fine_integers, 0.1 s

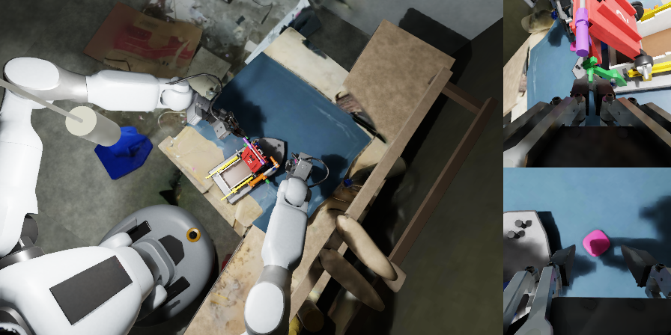R 719 -30 41, 45 22 -86, 50 -87 4, 60. L 593 174 126, 39 -70 -60, -83 1 -55, 8. Camera 463 -40 1087, 8 11 -99, 81 -59 0
71879,-2989,4093,-28344,-7762,-7855,5957,59277,17396,12632,16564,-21323,13353,800

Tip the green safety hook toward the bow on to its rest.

71869,-2968,4112,-28344,-7763,-7855,6034,58547,17301,12707,16554,-21340,13358,464
